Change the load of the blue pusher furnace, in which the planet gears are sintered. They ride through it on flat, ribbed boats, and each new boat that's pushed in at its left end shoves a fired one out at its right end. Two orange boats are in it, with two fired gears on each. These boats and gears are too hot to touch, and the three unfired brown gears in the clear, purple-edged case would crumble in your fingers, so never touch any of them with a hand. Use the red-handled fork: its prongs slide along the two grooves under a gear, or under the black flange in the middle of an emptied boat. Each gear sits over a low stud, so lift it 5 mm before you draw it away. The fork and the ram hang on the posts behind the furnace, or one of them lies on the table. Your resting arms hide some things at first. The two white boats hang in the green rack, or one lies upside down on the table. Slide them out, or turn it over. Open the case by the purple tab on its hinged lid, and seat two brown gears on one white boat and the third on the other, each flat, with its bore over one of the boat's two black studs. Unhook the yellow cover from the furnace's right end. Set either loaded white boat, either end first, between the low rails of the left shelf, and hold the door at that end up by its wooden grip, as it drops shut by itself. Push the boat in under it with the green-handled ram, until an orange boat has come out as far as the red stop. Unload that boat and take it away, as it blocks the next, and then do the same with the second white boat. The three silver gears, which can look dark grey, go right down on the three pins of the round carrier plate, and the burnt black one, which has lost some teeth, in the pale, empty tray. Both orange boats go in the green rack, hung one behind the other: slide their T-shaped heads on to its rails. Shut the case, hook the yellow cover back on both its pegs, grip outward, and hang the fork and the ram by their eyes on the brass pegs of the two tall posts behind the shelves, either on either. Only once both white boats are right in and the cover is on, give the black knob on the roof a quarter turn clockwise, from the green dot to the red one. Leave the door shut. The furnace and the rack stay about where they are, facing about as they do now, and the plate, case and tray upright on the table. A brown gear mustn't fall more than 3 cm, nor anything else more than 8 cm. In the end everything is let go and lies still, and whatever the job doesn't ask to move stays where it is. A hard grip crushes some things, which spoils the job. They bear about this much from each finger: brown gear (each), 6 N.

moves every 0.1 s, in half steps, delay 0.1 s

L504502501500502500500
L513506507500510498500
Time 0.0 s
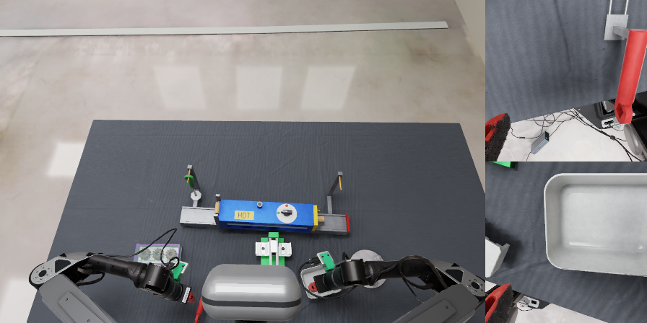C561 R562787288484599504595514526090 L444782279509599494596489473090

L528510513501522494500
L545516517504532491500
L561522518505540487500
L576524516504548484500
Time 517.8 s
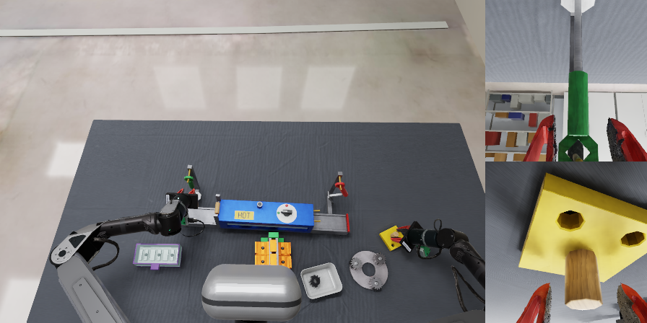C561 R639809337466589530432499426042 L446769368504571571400499506029

R498510501
R502506500
R502508500
R501508502
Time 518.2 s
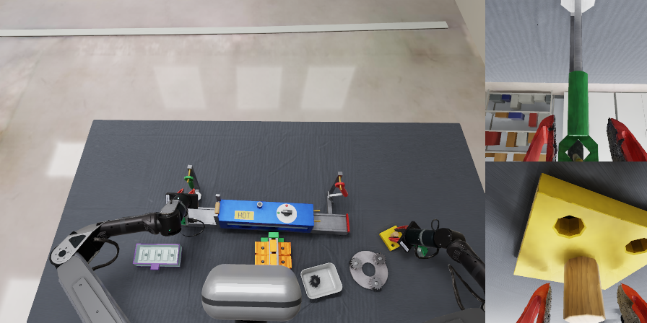C561 R638810338466589530432499426042 L446769368504571571400499506029

R502506500
hold
R502502499500500500460
R502500499500500500460
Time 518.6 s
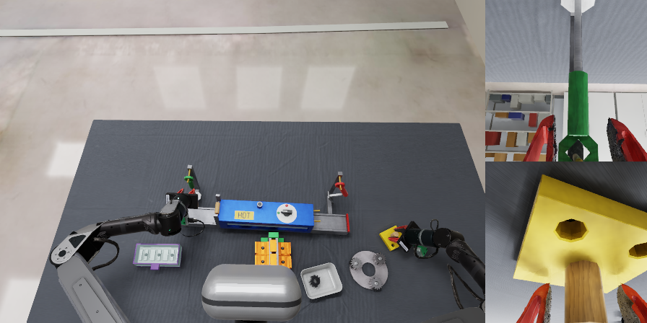C561 R638810338466589530433499426035 L446769368504571571400499506029

R502502499500500500473
R502502499500500500480
R502502499500500500480
R502502499500500500480
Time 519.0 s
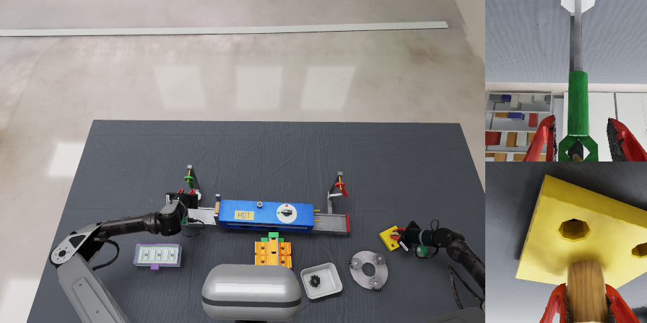C561 R638810338466589530433499426021 L446769368504571571400499506029

R502490499
R502478499
R502470500
R501462502
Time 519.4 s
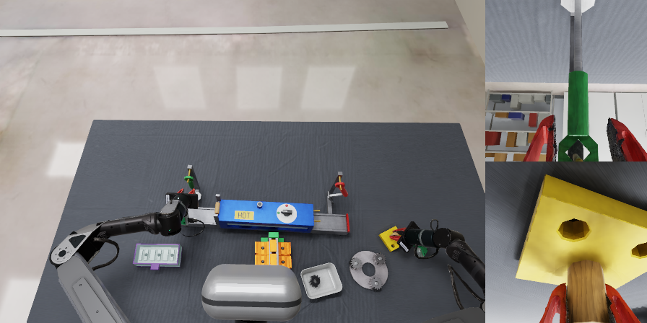C561 R638809337466589529433498426021 L446769368504571571400499506029

R503458505
R503464505
R503478505
R501488504
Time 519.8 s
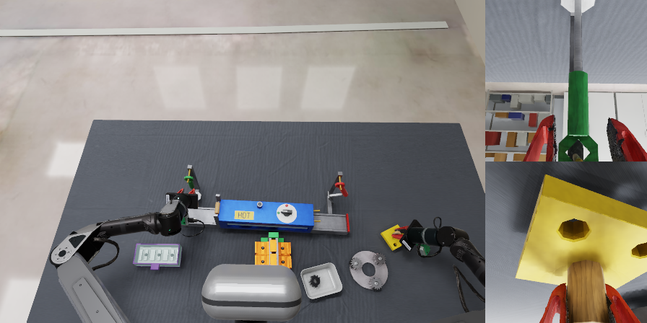C561 R638804337466589530433499426021 L446769368504571571400499506029

R499490504
R499490504
R499490504
R501490504
R501494502
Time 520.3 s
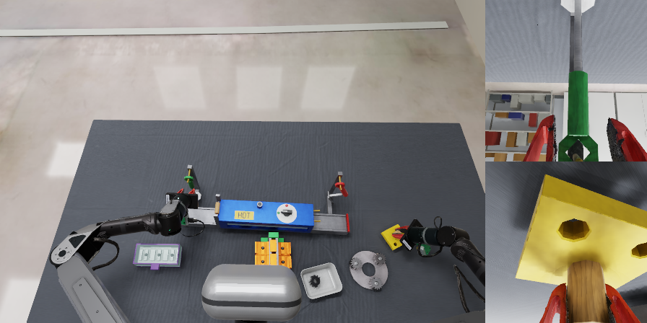C561 R638804337466589530433499426022 L446769368504571571400499506029

hold
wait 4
R502500500501498496490
R507500504506494491490
R513498507511488486490
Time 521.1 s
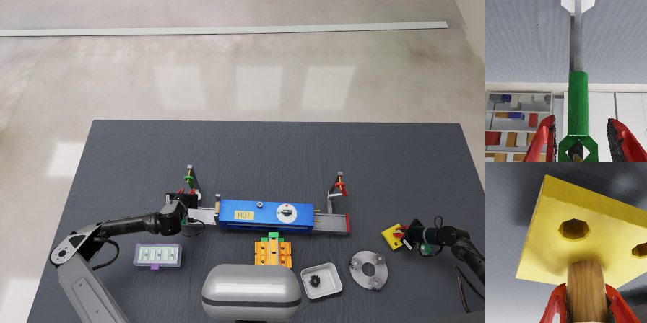C561 R638803338467589530434501425022 L446769368504571571400499506029

R520496511517480479490
R524492514523474472490
R524486520528470467490
R524480522533464463490
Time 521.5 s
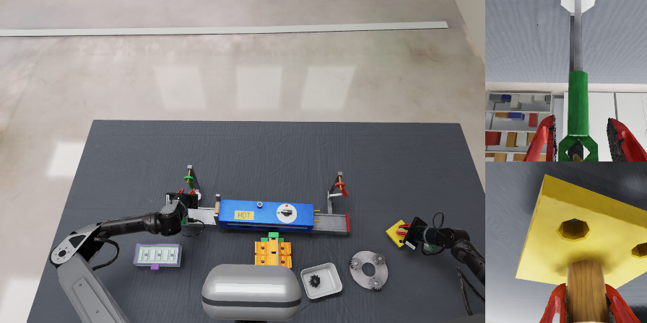C561 R643802341478589539452525416022 L446769368504571571400499506029

R521472525536458459490
R513466524539454456490
R504458526541450454490
R493450523542444452490
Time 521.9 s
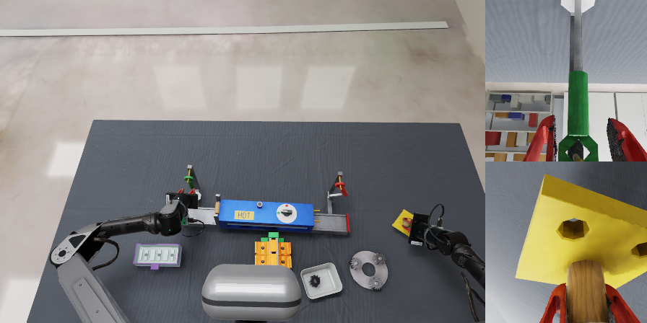C561 R646796346488582556489554417022 L446769368504571571400499506029

R481444520542444450490
R467438517544442451490
R453436510544438451490
R442436501544440451490
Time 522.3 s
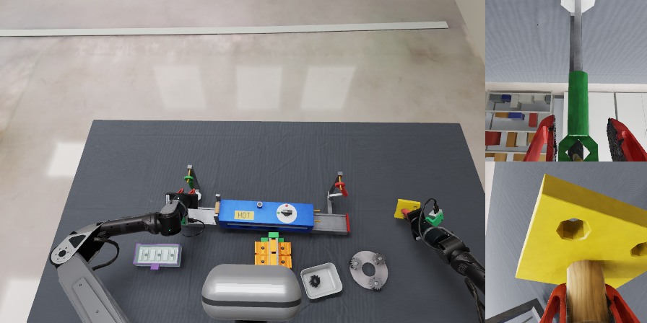C561 R639782351486563576550571450022 L446769368504571571400499506029

R434436491544440453490
R426440481543440457490
R426446475540444460490
R427454469538448461490
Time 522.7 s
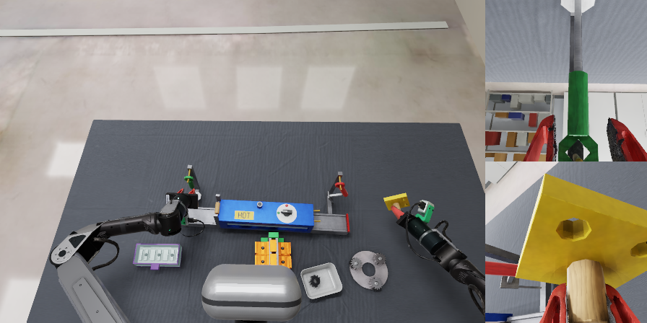C561 R627771350471547583581559495021 L446769368504571571400499506029

R428460465534452467490
R435466462529456472490
R443474462526462475490
R454480467521470480490
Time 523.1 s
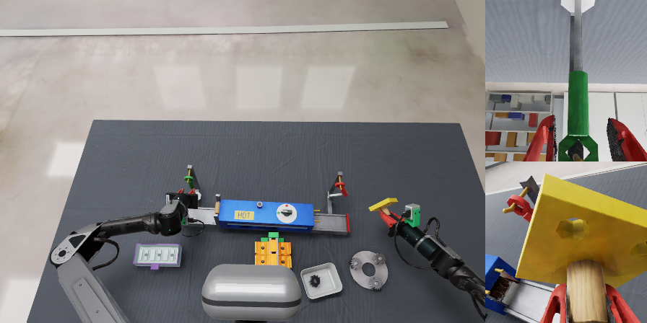C561 R613763343453537581587534535021 L446769368504571571400499506029

R465488473513480489490
R477494482508486494490
R490498491502494499490
R495500495
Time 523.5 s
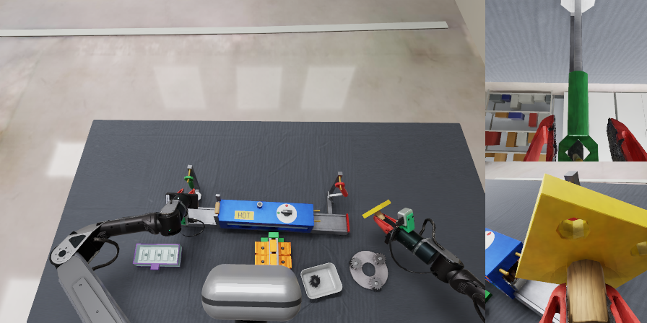C561 R608760339446534577584522549021 L446769368504571571400499506029

R497502497
R497502497
R497502497
R497502497
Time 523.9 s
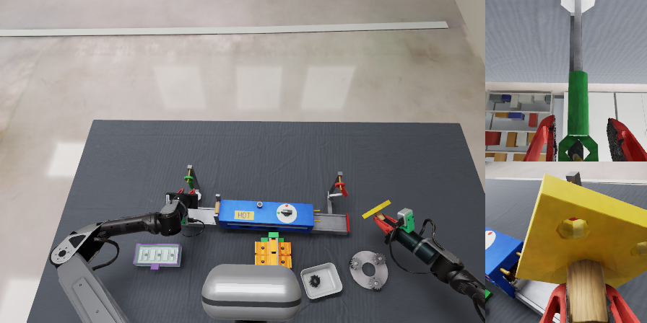C561 R607760339446534577584523549021 L446769368504571571400499506029

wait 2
R495504505503494497490
R484510517510484492490
R470520532520472484490
R445536541528458478490
R427552543531446474490
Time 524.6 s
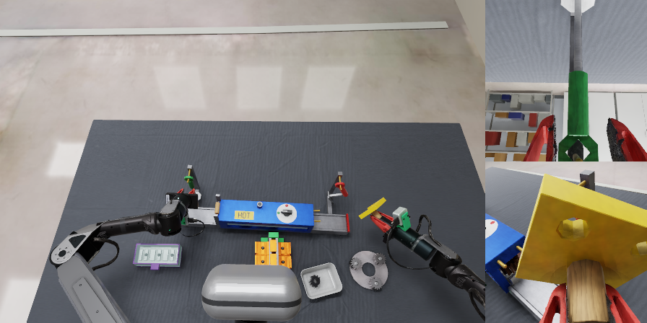C561 R604763342438531572578509562021 L446769368504571571400499506029

R417568538531440472490
R411582531530438470490
R411590521525438471490
R417588512522440474490
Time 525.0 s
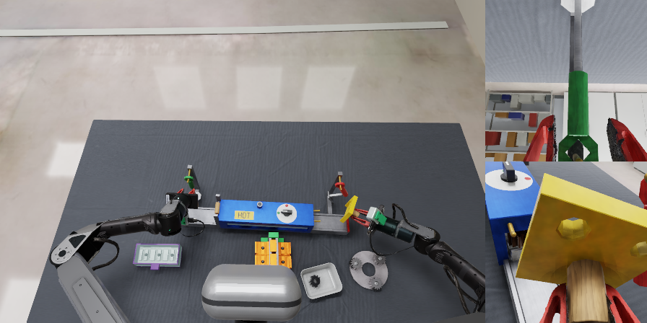C561 R590777347419534548543478588021 L446769368504571571400499506029

R430580509517448479490
R446564504512462484490
R464538504508478492490
R481514502503490497490
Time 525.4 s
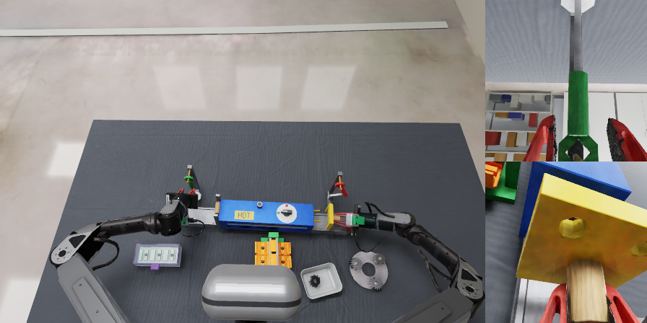C561 R577792348412542523506463593021 L446769368504571571400499506029

R497504503
R501498504
R499498504
R499498504
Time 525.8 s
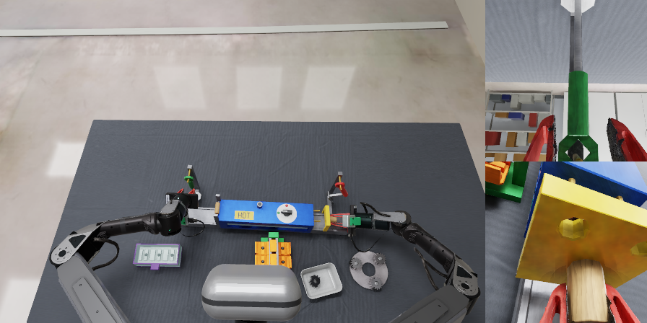C561 R577793348413543522505462593021 L446769368504571571400499506029

R499496504
R499498504
R500498502
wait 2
R493502503
R479508503498502501490
R473510502
R476508497
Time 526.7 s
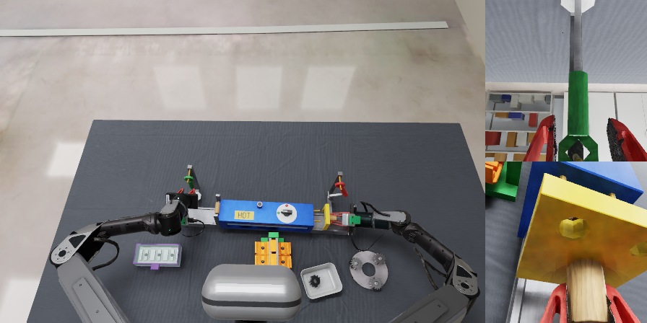C561 R576793349413543524507463593021 L446769368504571571400499506029

R489506493
R497504495
R499504496
R497504495
R497504495
R499504496
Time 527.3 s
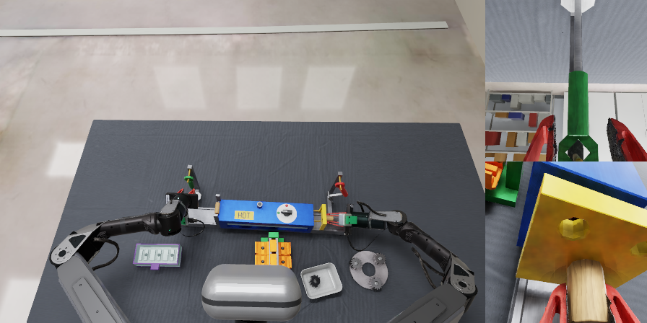C561 R574794349413543523506463593021 L446769368504571571400499506029

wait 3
R496500501
R494500501
R489500502
R487500501
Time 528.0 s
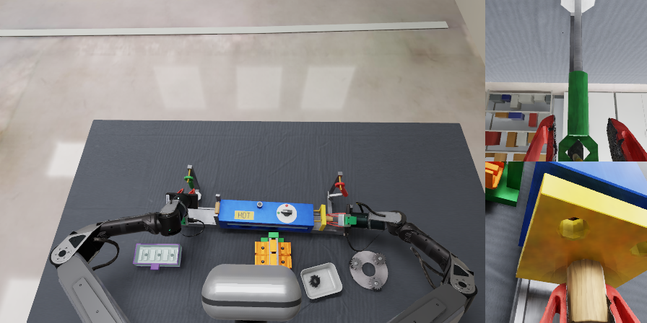C561 R573794348413543523507463593021 L446769368504571571400499506029

R487502501
R488502499
R490502500
R488502499
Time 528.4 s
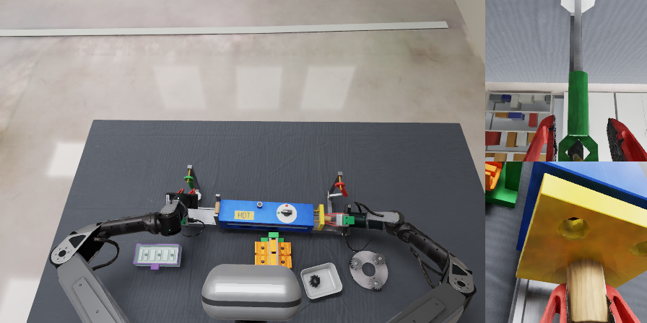C561 R572794349413543523507463593021 L446769368504571571400499506029

R488502499
R486502499
R488500499
R488500499
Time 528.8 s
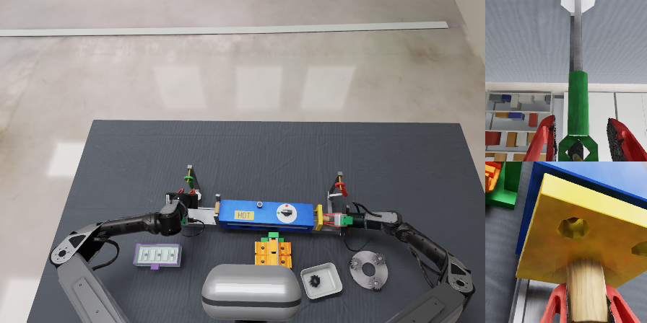C561 R570795349413543523507463593021 L446769368504571571400499506029

R490500500
R490500500
R488500499
R486502499
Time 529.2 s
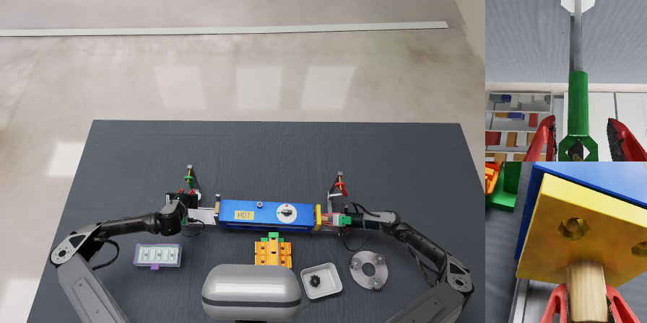C561 R569795349413543523507463593021 L446769368504571571400499506029

R486504499
R486504499
R489504502
R493506503
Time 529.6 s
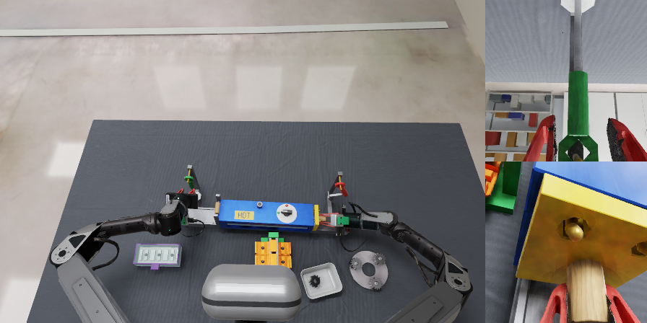C561 R567796349413543523507463593021 L446769368504571571400499506029

R494506501
R492502500
R494500501
R494500499
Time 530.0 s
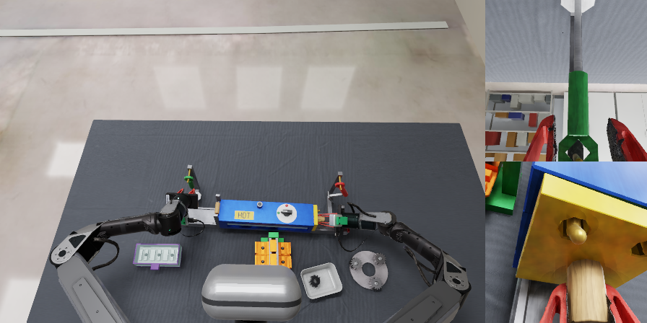C561 R567796349413543523507464593021 L446769368504571571400499506029

R494500499502500500518
R494500499502500500518
R494500499500498500514
hold
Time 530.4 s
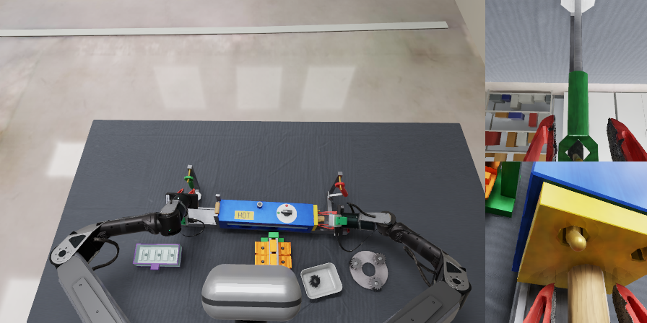C561 R566796349413543523507463593037 L446769368504571571400499506029

hold
hold
hold
R511492498
R519484498
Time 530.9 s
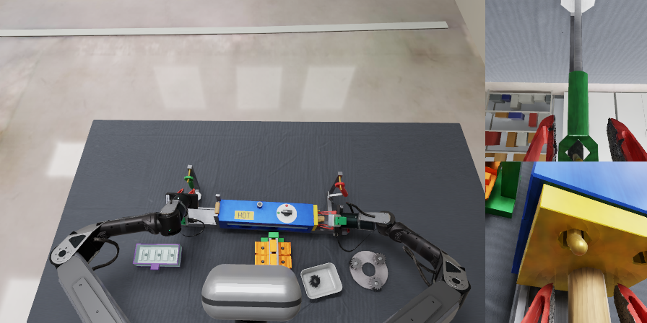C561 R565796349413543523506463593038 L446769368504571571400499506029

R523478497
R521484497
R518484494
R518480492
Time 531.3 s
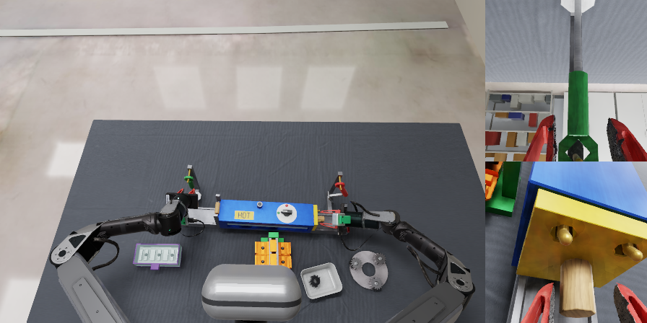C561 R569793349413543523506463593038 L446769368504571571400499506029

R522478493
R517474496
R509470496
R505474497
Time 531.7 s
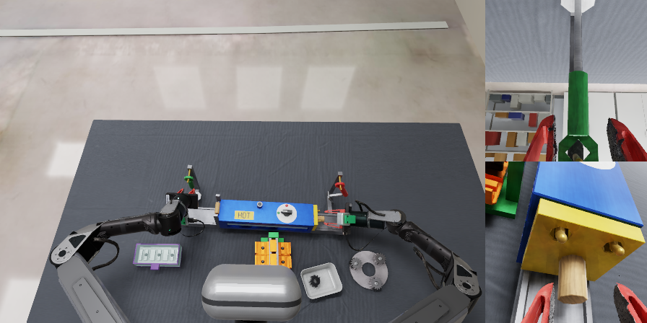C561 R572789348413543523507463593038 L446769368504571571400499506029

R505474497
R505472495
R507474497
R505486497
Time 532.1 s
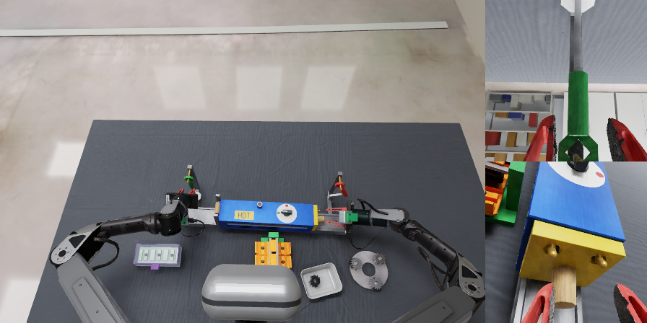C561 R572784348413543523507463593038 L446769368504571571400499506029

R503496497
R501498496
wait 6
R498494500501502502500
R498482500506508508500
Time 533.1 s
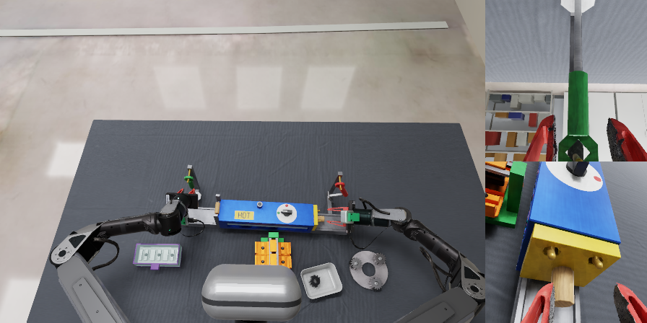C561 R573782347412543523506463593038 L446769368504571571400499506029

R499466498511516513500
R504458493511524515500
R513460489509530514500
R520466484506534512500
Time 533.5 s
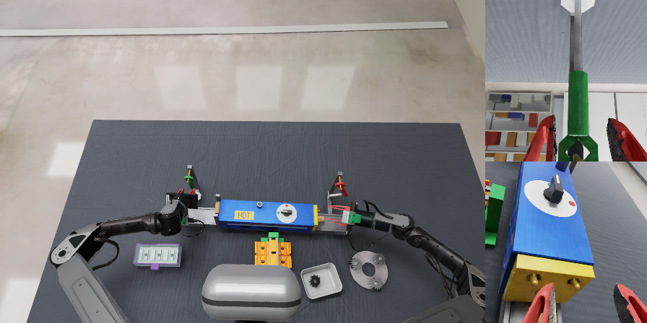C561 R572773348413530540524455586038 L446769368504571571400499506029

R525476479501532506500
R526488475496528501500
R524496477494522499500
R515502481496514499500
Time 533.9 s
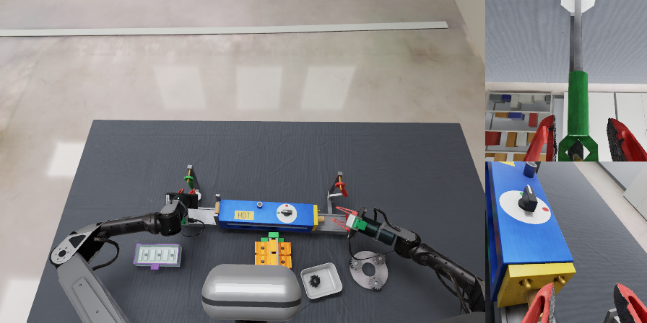C561 R576769344422528556541456580038 L446769368504571571400499506029

R508504492498506500500
R503506497
R502504499
R502504500
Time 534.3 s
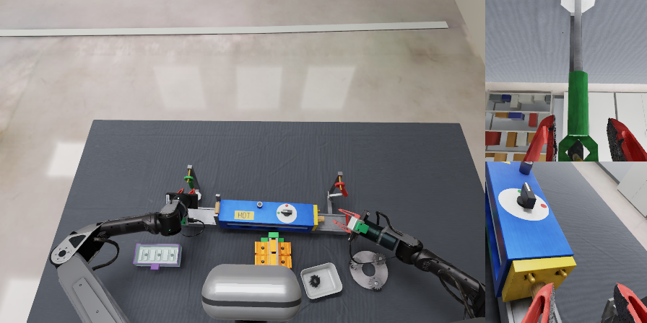C561 R577769343423528558543457579038 L446769368504571571400499506029

R502506500
R500504498
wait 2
R499498506500502500500
R494490517500506500500
R482478533500510502500
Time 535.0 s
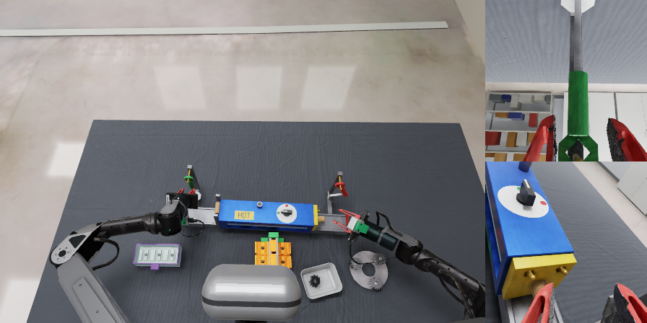C561 R577770344425529559545457579038 L446769368504571571400499506029

R471464545500512502500
R460458550499512504500
R451456550498512501500
R445458545492512498500
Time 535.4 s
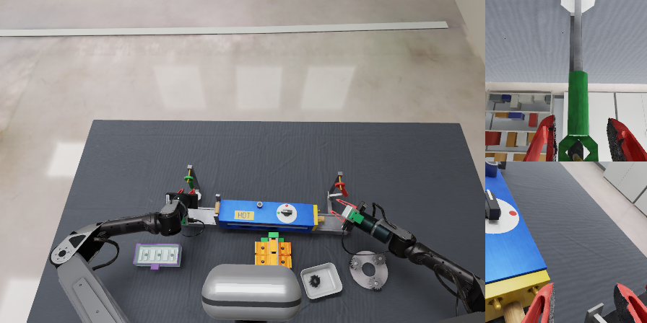C561 R573764354433531568555460573038 L446769368504571571400499506029

R437460535487508495500
R432466519481504494500
R429472504480500489500
R429476488479494485500
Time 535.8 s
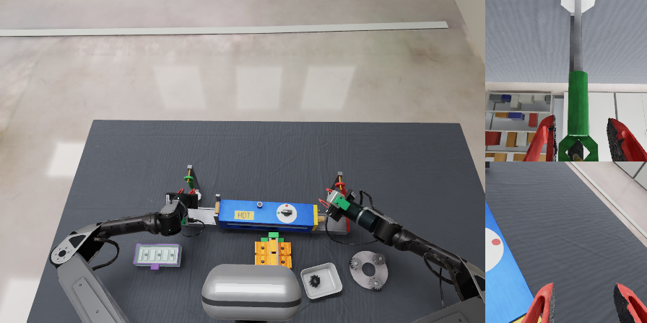C561 R563759359440545566557466575038 L446769368504571571400499506029

R433480472480488481500
R440484459478486479500
R448488451481484477500
R456490451485482478500
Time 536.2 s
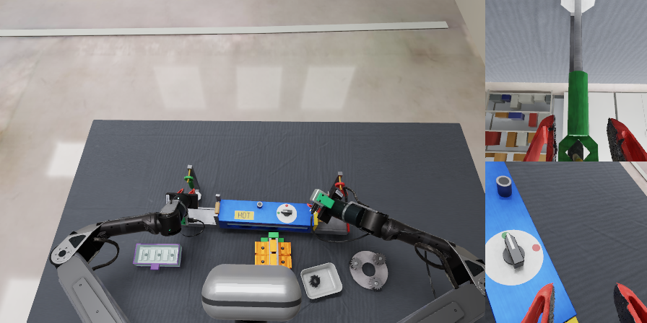C561 R553758352443562555548471583038 L446769368504571571400499506029

R468492454486484480500
R478492464489486485500
R485492478496490491500
R492494492
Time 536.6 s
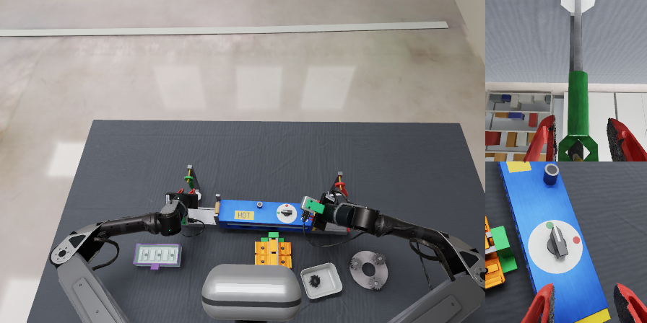C561 R548757344447574543536474590038 L446769368504571571400499506029

R495496497
R496498499
R498498500
hold
R499504506497500495500
R495522519491498486500
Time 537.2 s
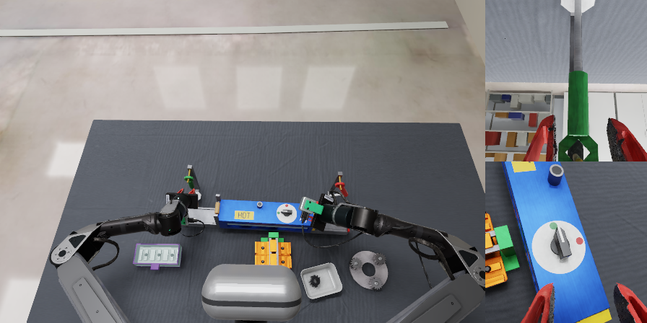C561 R548757344448574542535474590038 L446769368504571571400499506029

R488542536484496472500
R476556542476492460500
R459556534470486454500
R446548522466484453500
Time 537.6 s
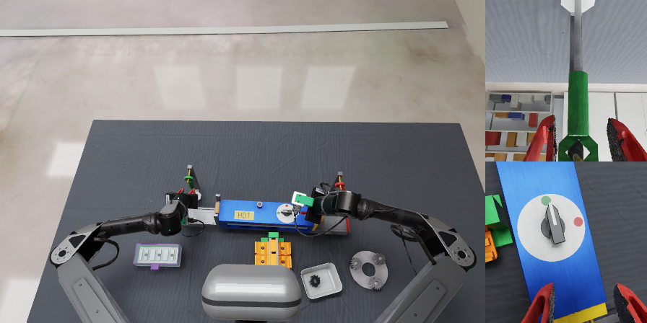C561 R548766350466590529527479594038 L446769368504571571400499506029

R439534506466480453500
R440520494468478460500
R445510487476482470500
R463504491486488482500
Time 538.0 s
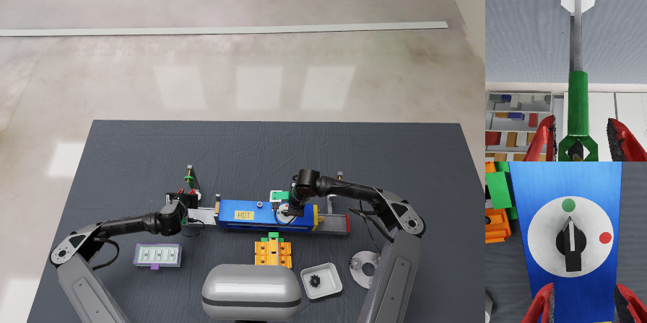C561 R539771350495600505510496599038 L446769368504571571400499506029

R481502495494494492500
R496502501
hold
R504502501
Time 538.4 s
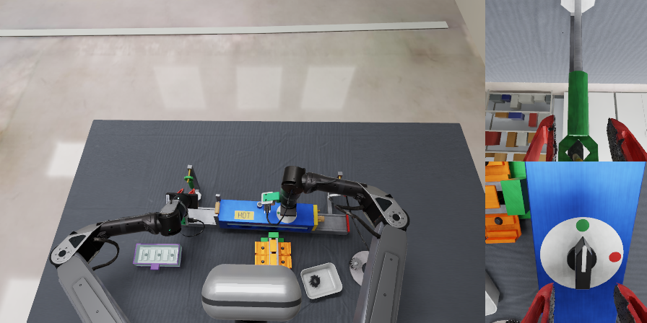C561 R535771350500600500506500600038 L446769368504571571400499506029

R504502501
R502502500
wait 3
R502512500
R504524501
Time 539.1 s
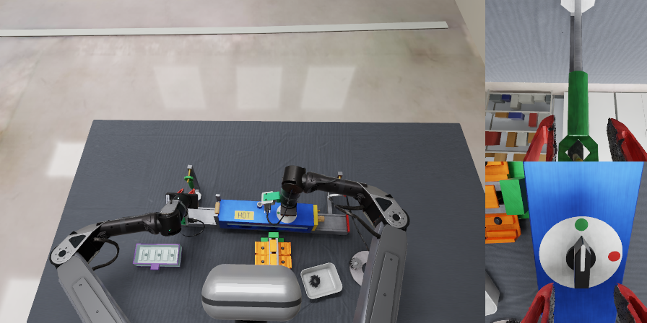C561 R535772350500600500506500600038 L446769368504571571400499506029

R504530501500500502500
R502528500
R501528502
R498530501
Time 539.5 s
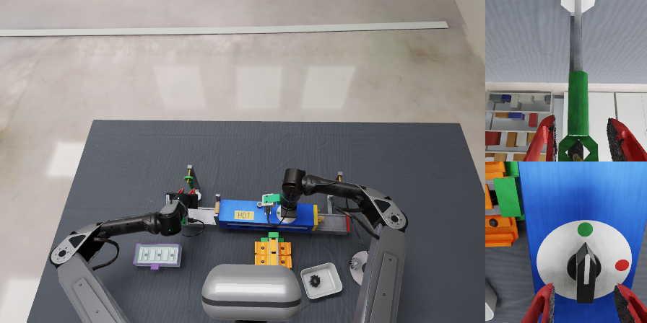C561 R536776350500600499506501600038 L446769368504571571400499506029

R496524499
R496514499
R498508501
R498506501
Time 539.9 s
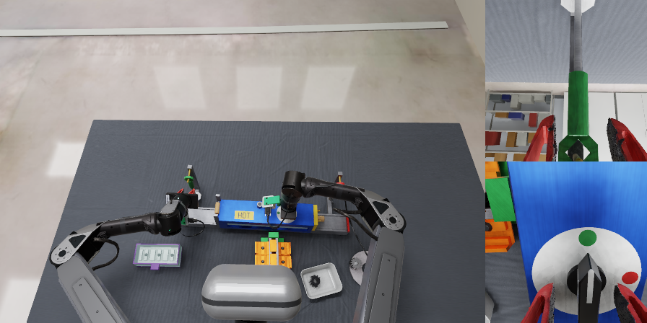C561 R536780350500600499507501600038 L446769368504571571400499506029

R498508501
R498506501501498502492
R498504501501498502492
R498502500500498500484
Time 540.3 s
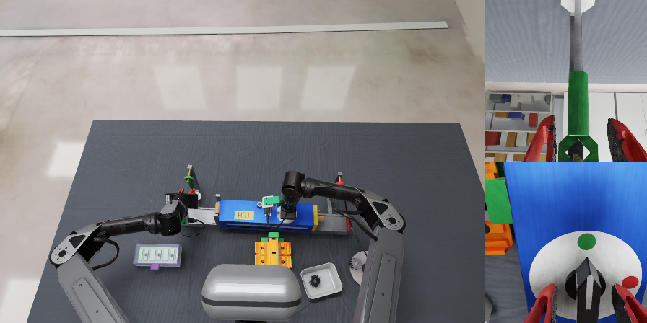C561 R536781350500600499506501600033 L446769368504571571400499506029

R498502500500500500484
R498502500500500500485
R500500500500500500488
R500500500500500500490
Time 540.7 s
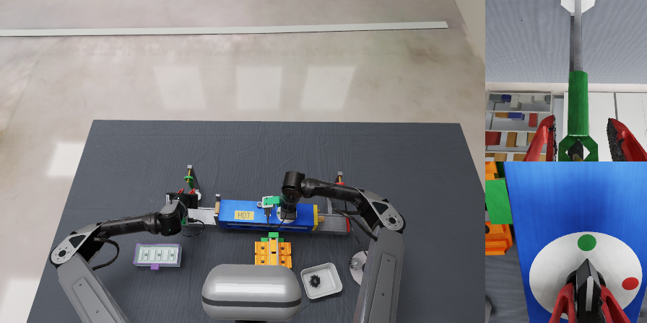C561 R536781350500600500506500600012 L446769368504571571400499506029

R500500500500500500492
R500500500500500500495
R500500500500500500495
R500500500500536500490
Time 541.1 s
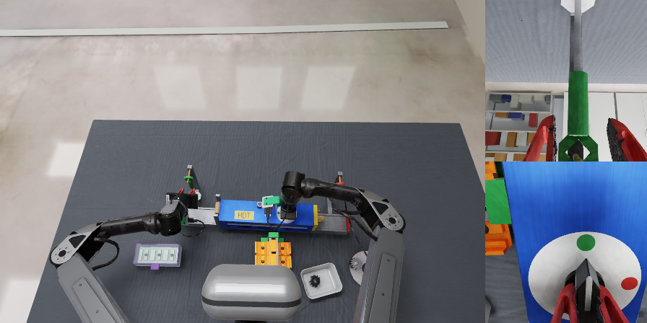C561 R536781350500600500506500600012 L446769368504571571400499506029

R500500500500572502490
R500500500500580502490
R500500500500580500490
R498500501500580500490
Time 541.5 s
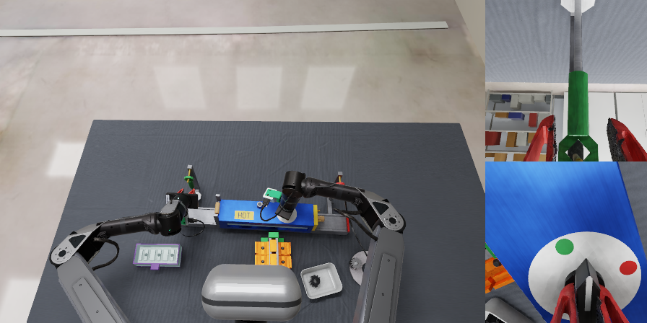C561 R536781349500600500560500580012 L446769368504571571400499506029

R498500501500580502490
R500500500500580502490
R500500502500582502490
R500500502500582502490
